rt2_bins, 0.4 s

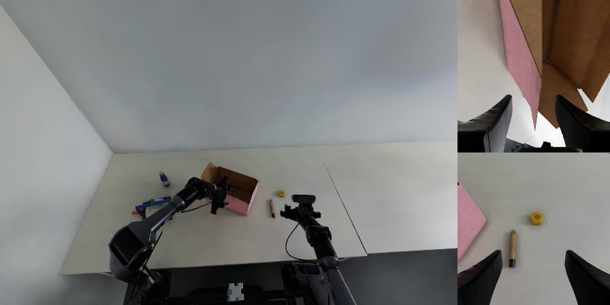R 249 -316 190, 71 -4 -70, -7 -100 -1, 69. L 297 -12 217, 25 -48 -84, 81 -36 45, 47. Camera -76 10 987, 64 -4 -77, -4 -100 2

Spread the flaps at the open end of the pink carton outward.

0 128 128 128 128 128 128 77 130 123 119 128 128 127 137
